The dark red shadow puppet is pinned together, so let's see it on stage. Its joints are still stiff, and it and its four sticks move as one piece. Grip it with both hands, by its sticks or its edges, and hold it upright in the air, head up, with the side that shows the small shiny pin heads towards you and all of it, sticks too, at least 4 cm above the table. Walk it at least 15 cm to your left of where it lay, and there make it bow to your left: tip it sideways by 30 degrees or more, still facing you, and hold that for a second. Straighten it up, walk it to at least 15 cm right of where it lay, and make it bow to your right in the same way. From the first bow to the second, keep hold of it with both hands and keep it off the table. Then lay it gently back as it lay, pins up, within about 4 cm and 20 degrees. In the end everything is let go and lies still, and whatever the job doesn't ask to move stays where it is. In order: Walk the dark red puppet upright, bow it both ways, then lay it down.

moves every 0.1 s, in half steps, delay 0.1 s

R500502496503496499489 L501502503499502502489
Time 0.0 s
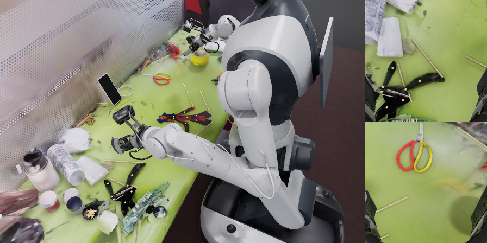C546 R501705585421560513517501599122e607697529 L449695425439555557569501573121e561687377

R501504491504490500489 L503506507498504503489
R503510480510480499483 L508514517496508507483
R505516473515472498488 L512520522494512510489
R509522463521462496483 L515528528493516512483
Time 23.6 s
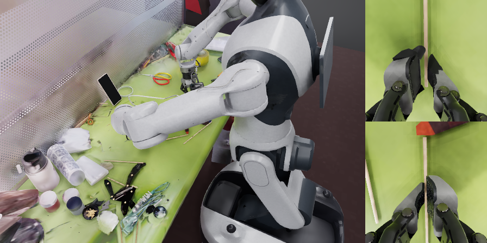C546 R510751534509594466404500473002e561639575 L468749461534589531530521407003e475642388

R508506495e489490495
R507504497
R507504497
R508504495
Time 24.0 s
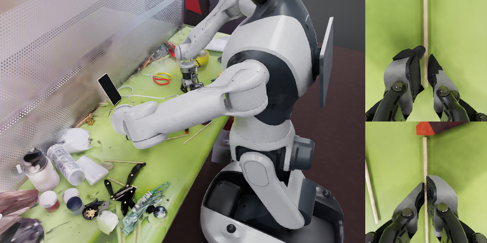C546 R510751534509594466404500473002e560638575 L468749461534589531530521407003e475642388

R508504495
R508504495
R507504497
R507504497
R508504495
R508504495
R508504495
R508504495
R508504495
R508504495
R508504495
R508504495
R508504495
R508504495
R508504495
R508504495
R505504496
R505504496
R505504496
R507502497498500499521 L498498499500500500520
R507500497498500499521 L498496499500500500520
R507496500499500497520 L495494497499500502519
R504494505501500498507e484474495 L490492494498500503508
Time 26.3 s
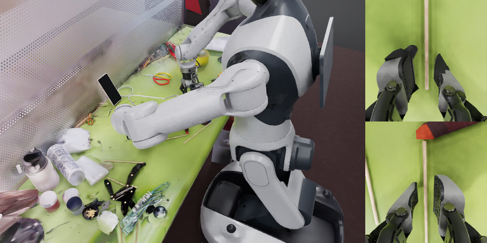C546 R510750533509593465404499473023e560637575 L469748462535588531530521407022e475641388

R503476511501500498517e486458496 L482476487498498503518
R503462518504498498515 L478460482498498503515
R498444522501500498525 L472444480499498502524
R500436523501500498517 L471436478499500502517
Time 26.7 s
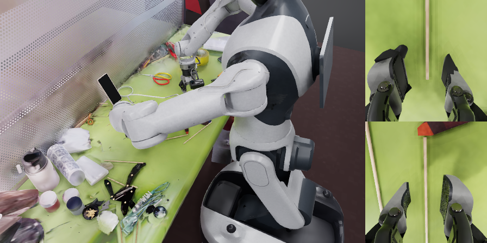C546 R510743535510593465404500473045e559630575 L467741460535588531530521407045e474637385

R498446522502502501515e503444502 L472446480498500503515e497454482
R498460518500502500507e494446494 L477460484498498503507e498460487
R504480517 L485480486
R502494508 L488494488
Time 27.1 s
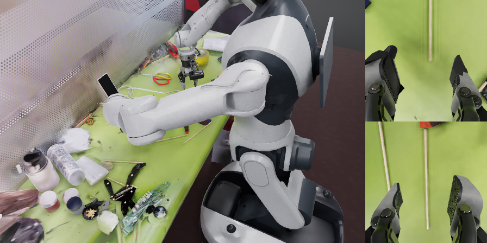C546 R509734538509593465404499474060e560622575 L464732459534589531530521407059e474631383

R506502501 L495502490
R506502501 L494502491
R506504501 L492502490
R505504503 L492502490
R505504503 L492502490
R505502503 L492502490
R506502501 L492502490
R506504501 L492502490
R505504503 L494500494
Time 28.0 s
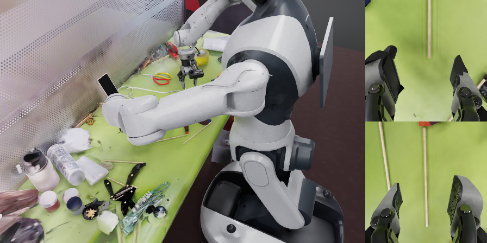C546 R509734538509593465404499474060e560621575 L464732458534589531530521407059e474631382

R505504503 L495500497
R505504503
R505504503
R505504503
R508504502
R506502501
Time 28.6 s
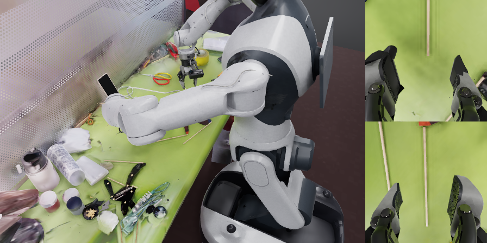C546 R509734538509593465404500474060e560621575 L463732457534589530530520407059e474630382

R504502500
hold
hold
hold
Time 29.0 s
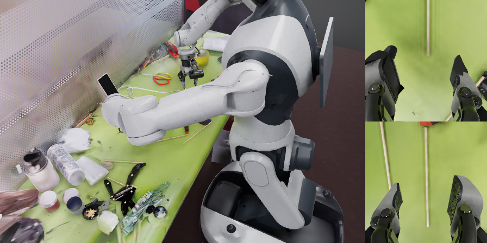C546 R509734538509593465404500474060e560621575 L463732457534589530530520407059e474630382

hold
hold
hold
hold
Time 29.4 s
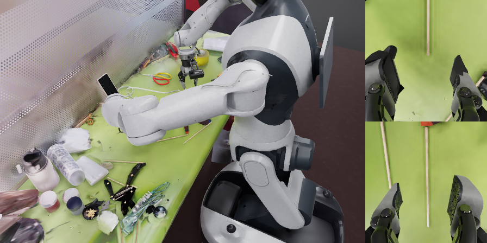C546 R509734538509593465404500474060e560621575 L463732457534589530530520407059e474630382

hold
hold
hold
hold
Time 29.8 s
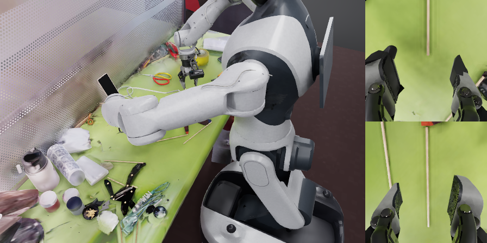C546 R509734538510593465404500474060e560621575 L463732457534589530530520407059e474630382

done
